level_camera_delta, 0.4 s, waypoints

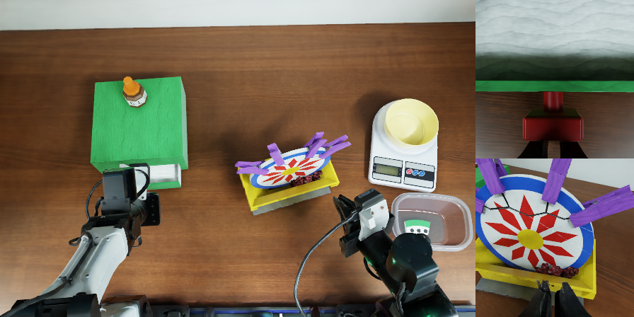R 187 747 192, -43 34 84, 89 0 46, 2. L -227 886 226, -3 90 43, 100 1 6, 10. Camera 906, -1 94 35, 100 1 0

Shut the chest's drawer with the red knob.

R500500500500500500499 L498488536505499499499
